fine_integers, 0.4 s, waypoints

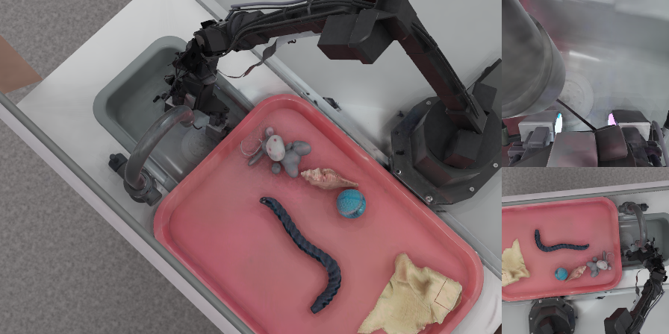R 228 -290 20, 44 19 -88, 28 -96 -6, 43. Camera 346 -40 909, -14 -15 -98, -73 69 0
22806,-28965,2049,-28952,-3935,-7223,4334

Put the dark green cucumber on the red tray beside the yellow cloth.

21421,-32582,6174,-29833,-858,-3311,4380
